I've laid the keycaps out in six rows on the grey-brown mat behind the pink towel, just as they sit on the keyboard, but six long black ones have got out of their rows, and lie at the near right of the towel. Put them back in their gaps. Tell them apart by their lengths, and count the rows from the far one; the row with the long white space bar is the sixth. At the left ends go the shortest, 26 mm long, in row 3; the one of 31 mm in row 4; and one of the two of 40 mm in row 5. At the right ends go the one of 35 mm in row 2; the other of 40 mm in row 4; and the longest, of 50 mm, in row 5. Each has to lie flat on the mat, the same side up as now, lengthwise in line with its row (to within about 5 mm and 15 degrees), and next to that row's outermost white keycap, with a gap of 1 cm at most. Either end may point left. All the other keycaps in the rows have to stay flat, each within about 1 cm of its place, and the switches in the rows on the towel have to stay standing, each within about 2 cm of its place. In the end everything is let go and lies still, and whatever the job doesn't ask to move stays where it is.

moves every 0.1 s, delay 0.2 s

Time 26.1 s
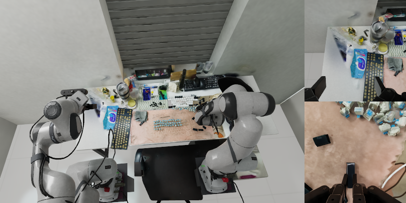C561 R604832378500600500588500547011e601664333 L402721364496588548600501505088e427678215

R500481500
R498470512500489500490
R496463524499477500490
R493470542499466500490
R491480557500461500490
R490492567500458499490
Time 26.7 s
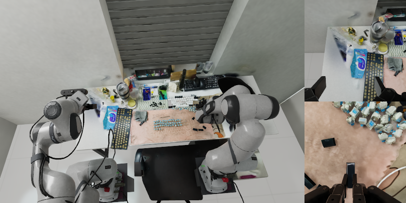C561 R603825381500600500581500559011e601661328 L402721364496588548600501505088e427678215

R490502572499457499490
R490509575498456499490
R489514578497456499490
R490520573497459499490
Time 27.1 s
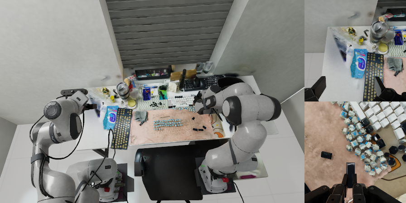C561 R600818398500600502550498587011e602661328 L402721364496588548600501505088e427678215

R491525569497461500490
R494531551498472500490
R496536536498482500490
R499535521498491500490
